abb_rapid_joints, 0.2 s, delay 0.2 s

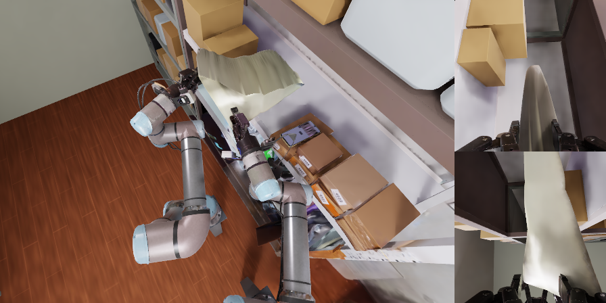R joints 140 -80 87 -190 -61 -84, 239 413 769, 18 98 6, -5 7 -100, 48. L joints 156 -113 110 -176 -134 94, 217 638 785, 93 36 -2, 4 -4 100, 41. Camera -21 34 1403, 23 37 -90, 85 -52 0
T_ROB_R: MoveAbsJ [140.1,-80.5,86.8,-190.2,-61.1,-83.9], vmax, fine, tool0;
T_ROB_R: g_MoveTo 47.7;
T_ROB_L: MoveAbsJ [156.2,-113.1,110.0,-175.6,-134.3,94.4], vmax, fine, tool0;
T_ROB_L: g_MoveTo 41.1;

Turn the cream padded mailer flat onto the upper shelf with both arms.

T_ROB_R: MoveAbsJ [140.1,-80.6,86.7,-189.5,-61.1,-83.8], vmax, fine, tool0;
T_ROB_R: g_MoveTo 76.3;
T_ROB_L: MoveAbsJ [156.2,-113.1,110.0,-175.6,-134.4,94.4], vmax, fine, tool0;
T_ROB_L: g_MoveTo 1.3;
